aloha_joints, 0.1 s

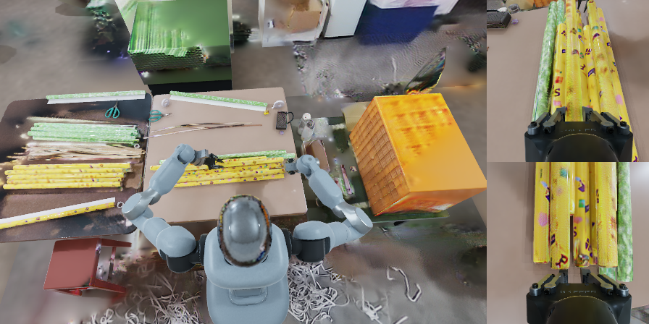R joints -43 41 -6 94 -28 -17 -59, 526 -273 22, 41 20 -89, 91 3 42, 20. L joints 20 -45 29 -79 -13 15 57, 546 98 70, 16 -61 -78, -98 -3 -18, 27. Camera -141 5 1435, 45 -2 -89, -7 -100 -1
[0.356, -0.791, 0.513, -1.371, -0.219, 0.261, 0.997, 0.27, -0.756, 0.722, -0.112, 1.638, -0.483, -0.305, -1.023, 0.20]

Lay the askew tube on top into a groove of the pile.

[0.368, -0.797, 0.518, -1.355, -0.213, 0.246, 0.985, 0.15, -0.755, 0.726, -0.115, 1.641, -0.486, -0.312, -1.027, 0.19]
